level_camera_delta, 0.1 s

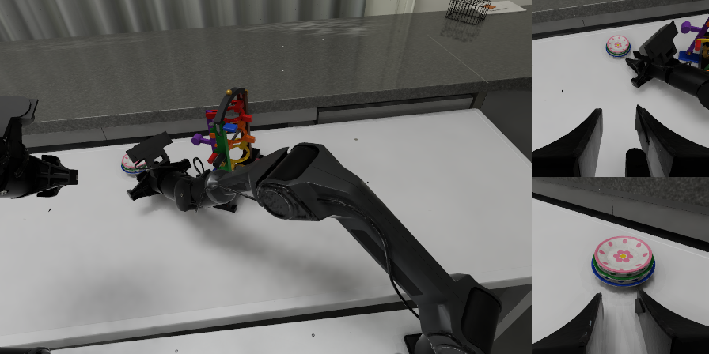R -291 558 594, -63 43 64, 72 1 70, 27. L -331 356 383, -2 71 70, 100 6 -4, 31. Camera 582, -3 70 72, 100 4 0

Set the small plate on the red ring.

R497470513509501506499 L500500500500500500501
